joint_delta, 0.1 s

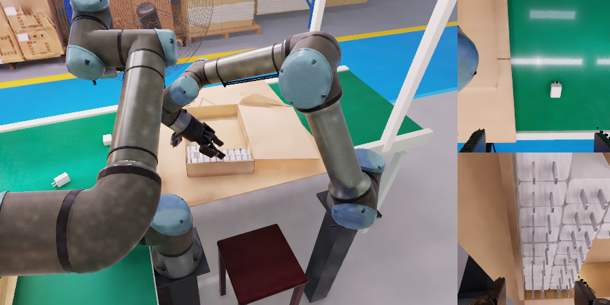R joints 137 -62 85 -72 -109 160, 280 71 132, -18 -68 -71, 97 -25 0, 60. L joints 74 -126 112 -103 -82 -14, 373 377 417, 47 2 -88, -1 100 2, 88. Camera -547 330 906, 70 -24 -67, -32 -95 1

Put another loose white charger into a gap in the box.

R498498499502500499499
